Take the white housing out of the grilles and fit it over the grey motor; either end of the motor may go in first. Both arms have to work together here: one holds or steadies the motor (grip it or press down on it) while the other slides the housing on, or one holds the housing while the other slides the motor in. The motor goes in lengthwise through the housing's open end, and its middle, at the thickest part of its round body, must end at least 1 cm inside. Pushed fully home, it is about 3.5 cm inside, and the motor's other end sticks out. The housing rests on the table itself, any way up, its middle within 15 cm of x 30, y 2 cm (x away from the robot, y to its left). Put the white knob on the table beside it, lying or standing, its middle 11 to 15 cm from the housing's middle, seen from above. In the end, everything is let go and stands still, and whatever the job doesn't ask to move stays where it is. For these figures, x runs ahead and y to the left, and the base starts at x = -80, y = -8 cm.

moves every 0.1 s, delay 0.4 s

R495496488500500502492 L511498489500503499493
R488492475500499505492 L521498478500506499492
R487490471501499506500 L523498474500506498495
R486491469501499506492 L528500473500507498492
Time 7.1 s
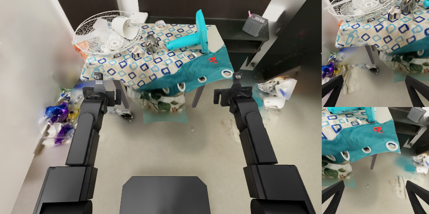C560 R577633349508555583599485500100e582607230 L440632348492554584599513501099e435608230

R483488470502499507492 L531496474501508498492
R484488472502499506500 L530497475500507497495
R485490470501500507492 L529497474500507497491
R485488470501500507492 L531496473501507497491
R486488472501499506500 L529497474500507497500
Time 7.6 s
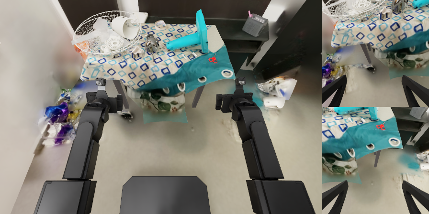C560 R574630338504556583600492500085e582608221 L447630339498553585599512495085e435608222

R486488471501499506492 L530498473500507497492
R487487469501500507491 L530495474501507498492
R486488471501500507495 L529497474500507498500
R487489470501500506492 L530498473500507498492
R487487470501500506492 L530496473501507498491
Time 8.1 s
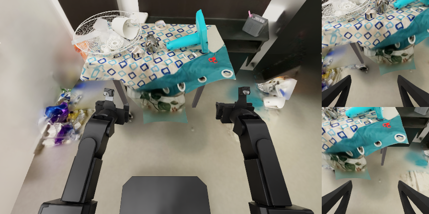C560 R568625325498555583600501502072e579607208 L459628328509552585598508485072e437608211

R487489471501500506500 L529497474500507497495
R486489471501499507492 L528497473500507497492
R487487470501500507492 L529495472500508498492
R489488471501500505500 L528497473500507498495
R487488470501500506492 L528497474500507498491
